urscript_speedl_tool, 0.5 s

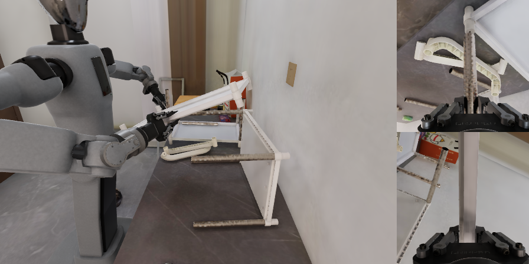R -72 257 712, 53 -7 85, -38 -91 16, 21. L -179 426 1259, 55 62 -56, 71 0 70, 21. Camera 646, 0 41 91, 100 0 0

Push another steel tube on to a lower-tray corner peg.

speedl(in_tool([0.000, 0.000, 0.000, 0.00, 0.00, 0.00]), a=5) # right
rq_move(255) # right
speedl(in_tool([0.018, 0.003, 0.012, 0.00, 0.00, 0.00]), a=5) # left
rq_move(255) # left
